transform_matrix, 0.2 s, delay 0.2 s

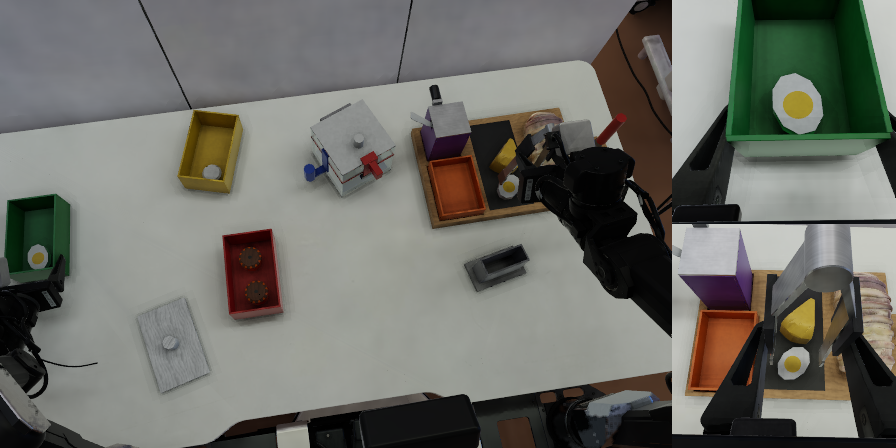R 393 -287 172, 85 1 -53, 2 -100 2, 46. L 373 523 40, 88 -1 -48, -1 -100 2, 82. Camera 71 65 922, 32 -5 -95, -15 -99 0
right matrix: 0.532 0.023 0.846 0.393 0.029 -1.000 0.009 -0.287 0.846 0.019 -0.532 0.172; gripper: 0.046
left matrix: 0.476 -0.007 0.879 0.373 0.010 -1.000 -0.014 0.523 0.879 0.015 -0.476 0.040; gripper: 0.082

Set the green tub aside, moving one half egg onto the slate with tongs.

right matrix: 0.523 0.023 0.852 0.393 0.029 -1.000 0.009 -0.287 0.852 0.020 -0.523 0.174; gripper: 0.043
left matrix: 0.450 -0.012 0.893 0.375 -0.010 -1.000 -0.009 0.524 0.893 -0.005 -0.450 0.037; gripper: 0.097
